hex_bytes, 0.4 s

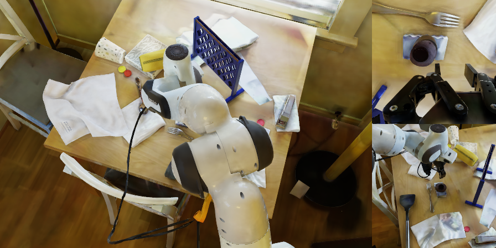R -26 1258 722, -1 100 6, -97 -2 24, 42. Camera 1367, 0 89 45, 100 0 0

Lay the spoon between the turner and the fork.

653C9883A79D74151D815
